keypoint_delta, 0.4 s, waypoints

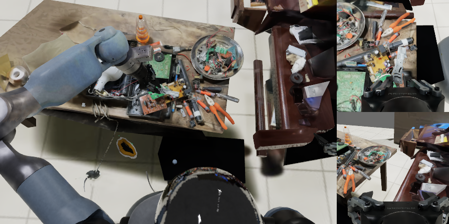R 510 832 272, -29 57 77, 93 -2 37, 103. L -35 909 444, 42 91 -3, -7 0 -100, 23. Camera 1061, 0 93 36, 100 0 0

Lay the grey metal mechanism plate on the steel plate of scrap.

R423484613462489443428496504 L500500500500499504500500495
